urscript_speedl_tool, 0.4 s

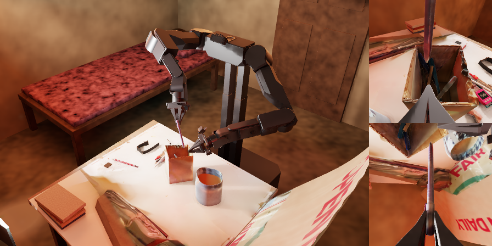R -29 918 1348, 0 71 -71, 96 -20 -20, 10. L 31 1085 1347, -91 33 -23, -24 1 97, 0. Camera 1255, 0 56 83, 100 0 0

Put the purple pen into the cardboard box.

speedl(in_tool([0.097, -0.028, 0.108, 0.00, 0.01, 0.00]), a=5) # right
rq_move(236) # right
speedl(in_tool([0.002, 0.002, 0.001, 0.00, 0.01, 0.00]), a=5) # left
rq_move(255) # left
